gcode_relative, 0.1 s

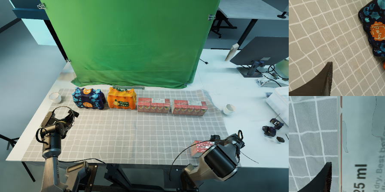R 151 -476 60, 10 2 -99, -99 5 -10, 99. L 220 385 209, 57 23 -79, 78 -44 44, 99. Camera -103 -32 890, 62 0 -78, 4 -100 3

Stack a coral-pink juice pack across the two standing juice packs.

T1 G91 G1 X-0.4 Y-0.4 Z0.0 A0.0 B0.0 C0.0 S95.2
